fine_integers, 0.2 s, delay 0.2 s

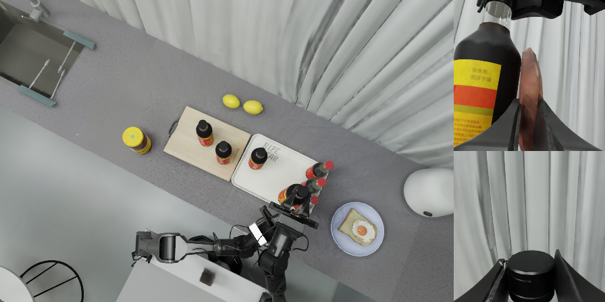R 393 -143 483, 100 0 5, 0 -100 -1, 30. L 336 -160 363, 75 -39 53, -50 -86 7, 10. Camera 228 19 1418, 19 9 -98, 43 -90 0
39254,-14329,48333,-21604,161,-22659,3025,33608,-16042,36292,12945,-2551,22972,957

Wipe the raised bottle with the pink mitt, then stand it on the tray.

37600,-14817,48802,-21364,-494,-22603,0,30363,-16882,37546,12297,-2719,22134,0
